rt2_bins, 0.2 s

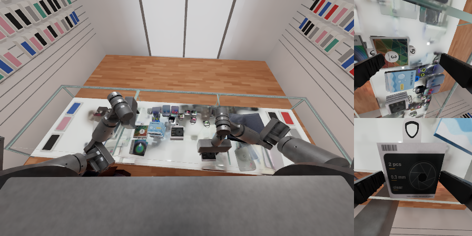R 305 -200 15, 0 0 -100, 0 -100 0, 96. L 500 261 103, 26 0 -97, 97 0 26, 96. Base. Head 0 56. Camera 64 1 768, 56 -1 -83, -1 -100 0

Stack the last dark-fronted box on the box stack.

0 129 128 127 128 126 128 16 128 128 128 128 128 128 2 128 128 128 128 128
